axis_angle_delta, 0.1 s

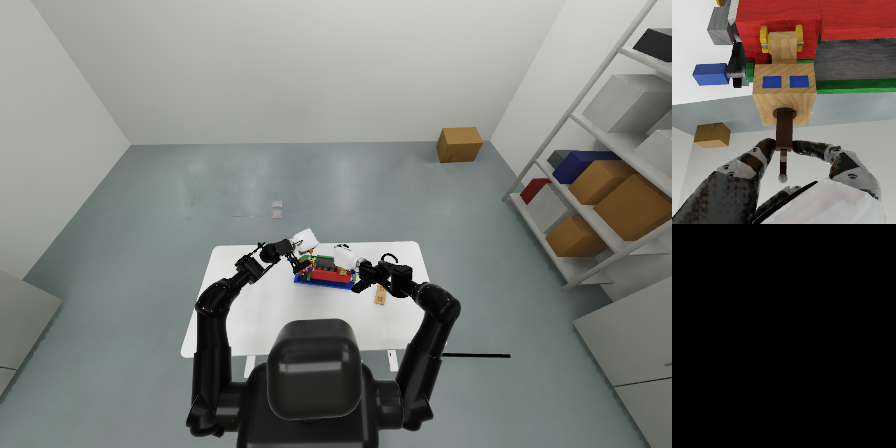R 533 -116 195, 62 -12 -77, 20 98 0, 12, tips -1 130 191, -1 164 211, -15 121 160, -37 126 155, -59 132 151. L 568 34 206, 24 -7 -97, 53 -83 19, 15, tips 6 109 200, 7 160 212, 18 115 159, 40 119 155, 62 123 151. Camera -51 -45 1141, 63 -3 -77, -3 -100 2

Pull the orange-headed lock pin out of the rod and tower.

right position: 0.0 0.0 0.0; gripper: 3.4; index: 0.0 0.0 0.0
left position: 0.1 0.0 0.2; rotation: -0.73 -0.56 0.40 0.4; gripper: 0.0; thumb: 0.0 0.0 0.0
